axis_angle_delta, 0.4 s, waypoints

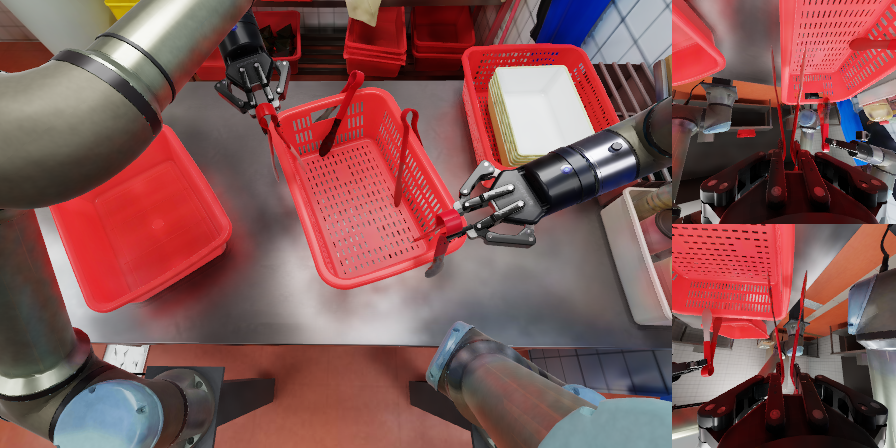R 261 -152 331, -30 88 -36, -94 -34 -7, 21. L 457 126 330, -87 -35 -35, 35 -93 8, 19. Camera 72 3 749, 42 2 -91, 1 -100 -1

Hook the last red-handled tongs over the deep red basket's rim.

right position: 0.2 1.2 -9.7; rotation: -0.94 -0.33 -0.10 2.9; gripper: 2.1
left position: -0.8 -1.0 -9.7; rotation: 0.26 -0.97 -0.03 3.4; gripper: 1.9
